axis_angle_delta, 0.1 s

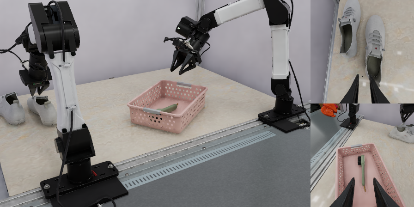R 248 -75 176, -20 78 -59, 94 32 10, 39. L 425 412 124, 45 10 -89, 14 -99 -4, 22. Camera -721 591 555, 79 -46 -40, -51 -86 0

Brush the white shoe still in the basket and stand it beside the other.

right position: 0.0 0.0 0.0; gripper: 4.0
left position: -0.4 -0.5 0.4; rotation: 0.66 -0.34 0.67 4.5; gripper: 2.2
